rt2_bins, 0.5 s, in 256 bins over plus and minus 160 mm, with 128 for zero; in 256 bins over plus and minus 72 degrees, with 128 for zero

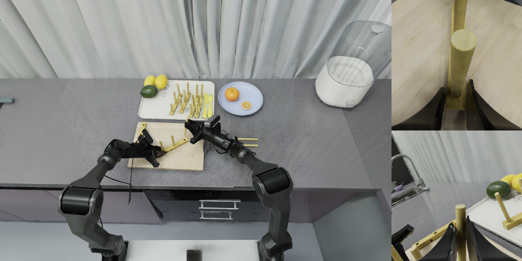R 436 13 135, 55 84 -1, 79 -52 -32, 8. L 363 132 34, 37 -60 -71, -85 -52 -1, 18. Camera -137 -38 942, 56 2 -83, 0 -100 -3

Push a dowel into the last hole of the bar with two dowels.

0 125 129 108 128 128 128 255 128 128 128 128 128 128 255
